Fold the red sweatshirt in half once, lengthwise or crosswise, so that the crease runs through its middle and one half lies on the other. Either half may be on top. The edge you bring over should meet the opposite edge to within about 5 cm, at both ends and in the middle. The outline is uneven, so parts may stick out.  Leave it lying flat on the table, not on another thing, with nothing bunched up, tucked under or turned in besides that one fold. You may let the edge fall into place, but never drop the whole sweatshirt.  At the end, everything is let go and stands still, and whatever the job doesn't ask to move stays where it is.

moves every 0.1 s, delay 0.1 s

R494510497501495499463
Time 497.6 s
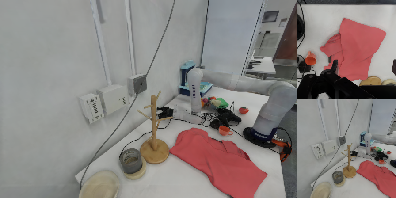C528 R633563331474596504440487421087e690458223

R489519495501490498463
R479538491502480496465
R472554489503472494475
R469566489504467493485
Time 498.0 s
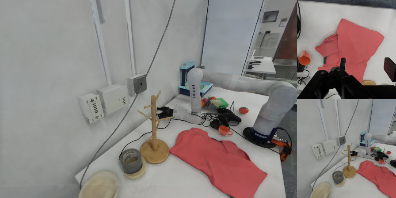C528 R629568328475597503449489415061e689457227

R470573490504465492494
R473575492504464492500
R475576494504464492500
R478576497504464492500
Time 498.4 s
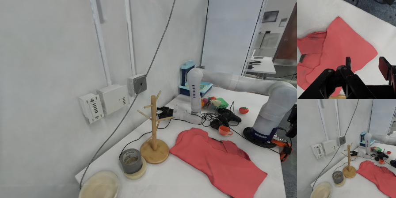C528 R619588323481598499481495402050e678454242

R481578499504464491500
R485579502505464490500
R486579506506463489500
R488576510507465489500
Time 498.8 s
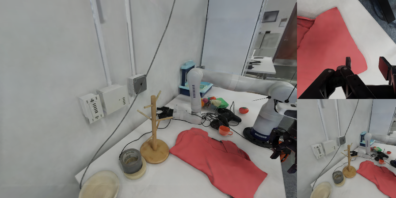C528 R613609318487599496516498401050e654455257

R488574509506466490500
R490566509504472492500
R493557509503476494500
R495543510502482497500
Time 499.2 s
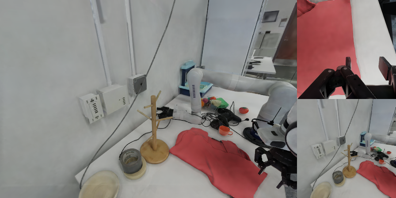C528 R609629317498600498546500411050e628466265

R494531510502486498500
R494520510501492500500
R494512509501496501500
R495506507
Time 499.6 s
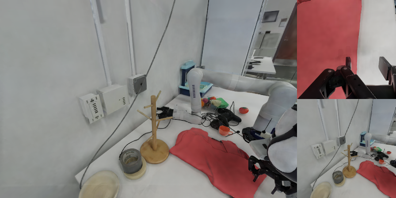C528 R609639318502600499558498419050e620473272

R496502507
R497500506
R497500505
R497500505
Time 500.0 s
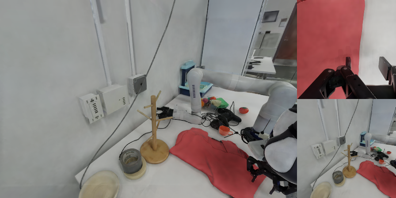C528 R609640318501600499559498419050e619475273

R497500505
R497500505
R497500505
R497500505
R498500504
R499500503
hold
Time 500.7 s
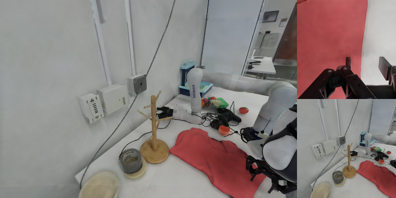C528 R608640319500600499559499419050e619475274

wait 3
R500502501
R500504502
R501506503500499500500
R501507504
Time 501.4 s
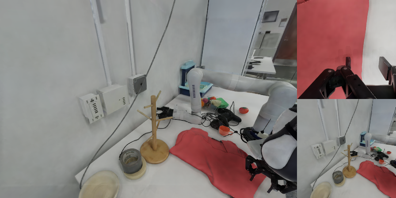C528 R608640319500600500559500419050e619475274

R501508504
R500509503
R500509502
R500509501
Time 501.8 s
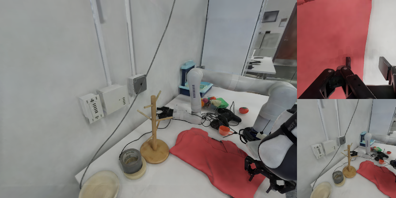C528 R608642320500600500560500420050e619477276

R500509501
R500509501
R500509501
R500510500
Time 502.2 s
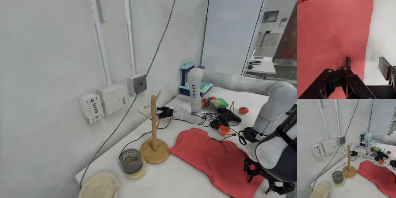C528 R608644320500600500560500420050e619478279

R500500500
hold
hold
hold
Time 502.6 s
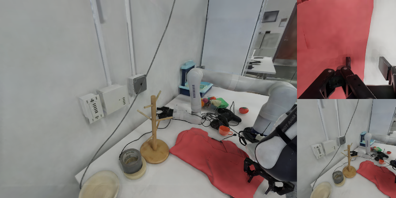C528 R608645320500600500560500420050e619479279

R500500500500500500460
R500500500500500500460
R500500499500500500460
R502500498500500500462
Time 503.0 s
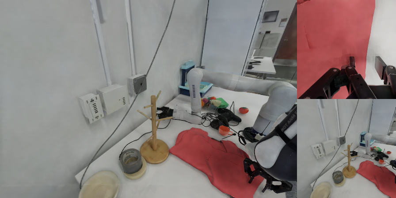C528 R607644321499600501560501420033e619479279

R503500497499500499472
R503501497499500499482
R503500497499500499491
R502500497499500500492
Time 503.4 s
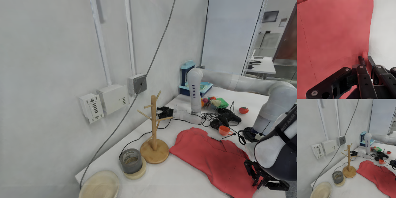C528 R608644321499600501559501420009e619479279

R502500497499500500492
R502500497
R502500497
R502500497
R502500497
R502500497
R501500497
R501500497
R501500497
R500500498
R500499498
R500499498
R500499498
R500499498
R500499498
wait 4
R499491500500497499492
R498482500500495499492
R496466504500496499492
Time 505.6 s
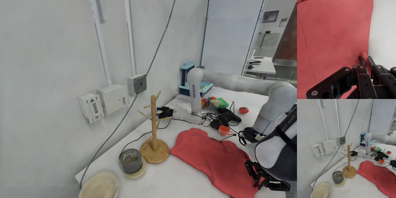C528 R608645320500600500560500420009e619479280

R492452506
R486438511502498500492
R481430515
R474427520501498502492
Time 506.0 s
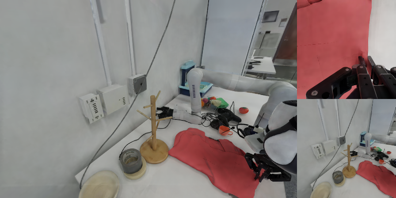C528 R608634324502600499564498423009e622472271

R469427523501498503492
R463432529501498503492
R459436536501498502492
R454444543
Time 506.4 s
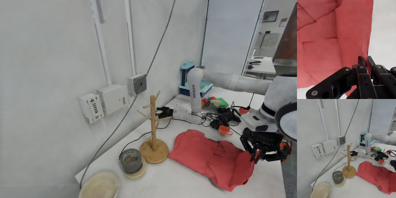C528 R601615331501600499567499426009e631463262

R451449549501498500492
R451461549
R454470548502498499492
R458480547503498498492
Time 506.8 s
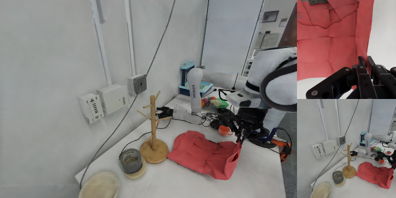C528 R589601341498600498569500428009e634462261

R468490538503499498492
R466497537502498498492
R463501538502498498492
R457501542
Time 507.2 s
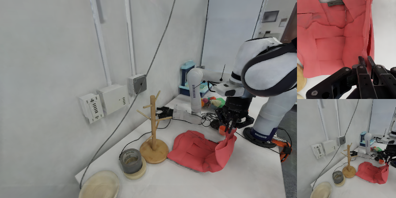C528 R582596350499600499570500429009e629465264

R453506544
R450511545501498500492
R452514542
R453522541
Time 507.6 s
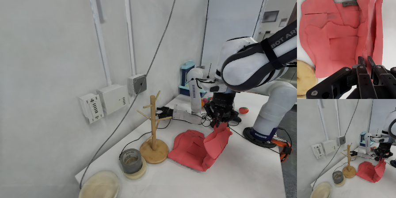C528 R573596360501600500571499430009e622471269

R453527540
R457528534500498501492
R459533531500497501492
R463535527500497501492
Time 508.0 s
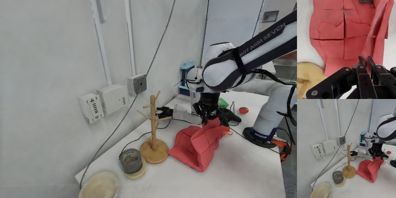C528 R565600369501600500572499430009e615480275

R468538523
R475536515
R476533512
R474524511
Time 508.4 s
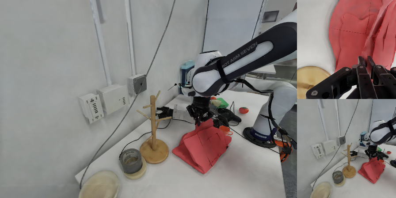C528 R561607375503600500572498431009e611488280

R473518510500498503492
R473514509500498503492
R475512507500498503492
R476511506500498503492
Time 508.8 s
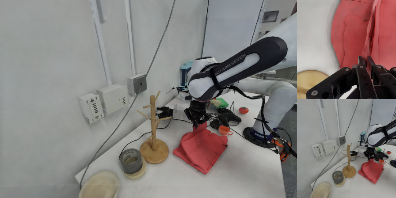C528 R559612377503600500573498431009e609493283

R477511505500498503492
R477512505500498503492
R477512504500498503492
R478510503500499503492
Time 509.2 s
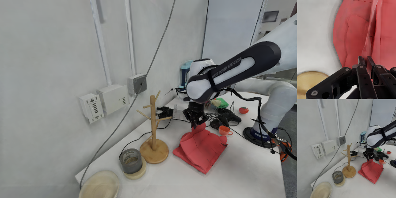C528 R558614378503600500573498432009e608495284

R479508502500499503492
R480506502500499503492
R481505501500499503492
R481504501500499503492
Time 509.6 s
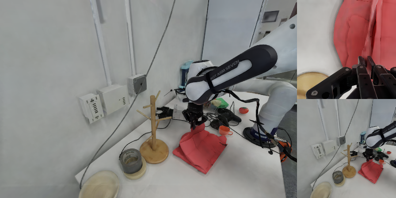C528 R557615379503600500573498432009e608496285

R481504500500499503492
R481504500500499503492
R481504500500499503492
R481504500500499503492
R481504500500499503492
R484504500500499503492
R489504501
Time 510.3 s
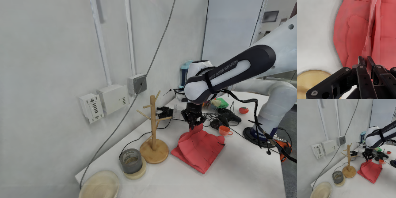C528 R554616379501600500573499432009e607497285

R495503501
R498502502
hold
hold
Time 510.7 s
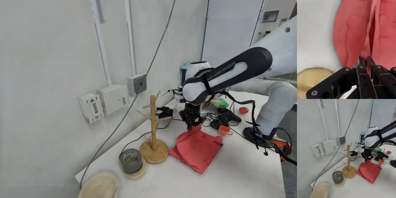C528 R552617378501600500573499432009e607498285

hold
hold
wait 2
R500499500500500500535
R500499500500500500535
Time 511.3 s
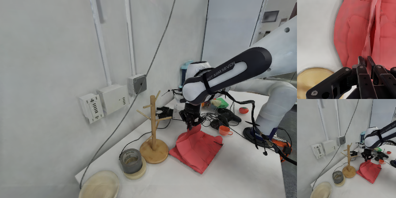C528 R552617379500600500574500432009e607498286

R500498500500500500540
R500497500500500500533
R502491498500500500540
R503485496500500500533
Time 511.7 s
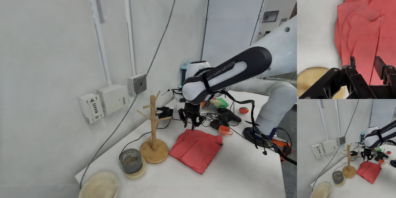C528 R552616379500600500574500432041e607498286

R508470491500500499540
R514456486500500499533
R523443477499500499524
R532435469499500498514
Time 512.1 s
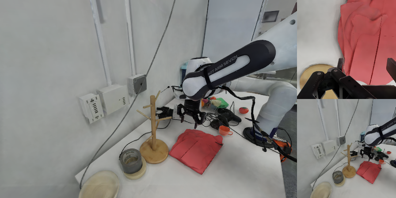C528 R551610380498600501573502432077e608495284

R535442464499499497506
R535452462499499497500
R529471467499499497500
R524486473500500497500
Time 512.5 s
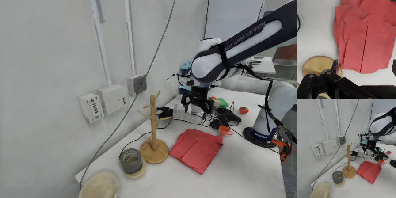C528 R556594375497600500574502432087e614484279

R519496480500500496500
R516500485501500496500
R514500489501500496500
R513498491502500497500
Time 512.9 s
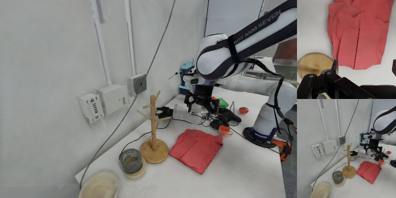C528 R558593371497600499574501432087e616480277

R512496493502500497500
R512496493502500497500
R511496493502500497500
R511496493502500497500
R511496493502500497500
R511496493502500497500
R511496493502500497500
R510496493
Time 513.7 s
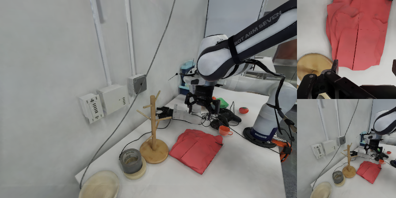C528 R559593371499600499574500433087e616479276

R507497494
R504499497
R503500499
R502501501
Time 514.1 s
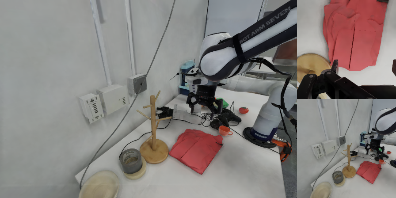C528 R561592369500600499575500434087e617478275

R502501501
hold
hold
hold
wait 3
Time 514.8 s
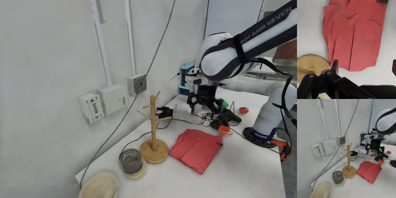C528 R561592370500600500574500433087e617477275

hold
hold
hold
hold
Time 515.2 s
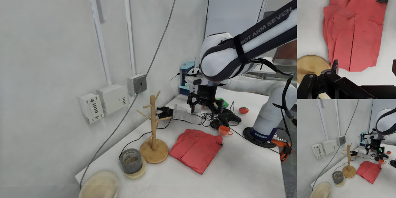C528 R561592370500600500574500432087e617477275

hold
hold
hold
hold
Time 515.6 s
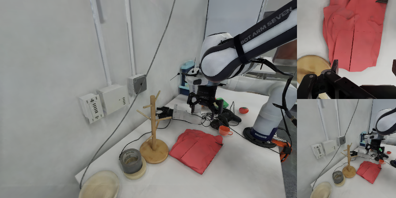C528 R561592370500600500574500432087e617477275

done
